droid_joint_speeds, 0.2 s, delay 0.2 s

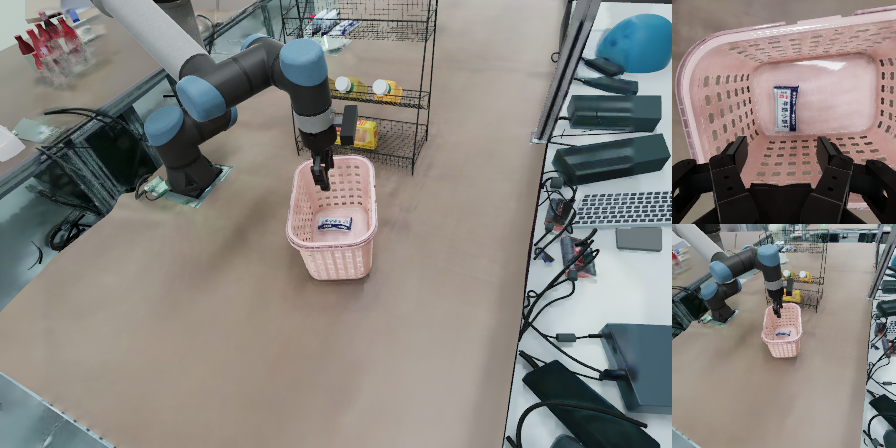R joints -201 -81 102 -107 -85 -38, 537 -41 204, -3 10 -99, 29 -95 -10, 62. Camera 883 -595 763, -35 56 -75, 90 42 -11

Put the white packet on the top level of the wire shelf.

[0.00, 0.00, 0.00, 0.00, 0.00, -0.01, 0.28]
